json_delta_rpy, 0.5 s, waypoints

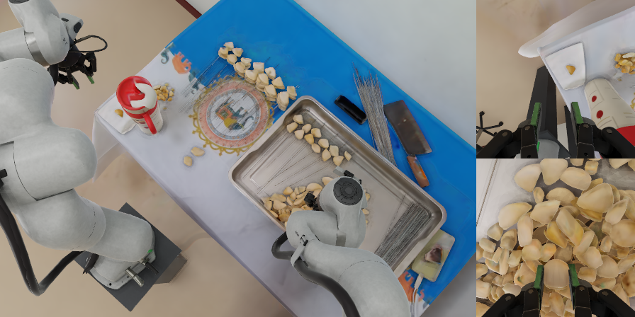R 437 -97 54, 0 0 -100, 13 -99 0, 33. L 268 690 197, -8 -16 -98, 89 -46 0, 41. Camera 133 -17 1363, 20 17 -97, 64 -77 0

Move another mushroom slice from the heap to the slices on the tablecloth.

{"right": {"position": {"x": 2.0, "y": 0.6, "z": -1.7}, "rotation": {"roll": 0.4, "pitch": 0.1, "yaw": -0.1}, "grip": 0.36}, "left": {"position": {"x": 0.0, "y": 0.0, "z": 0.1}}}
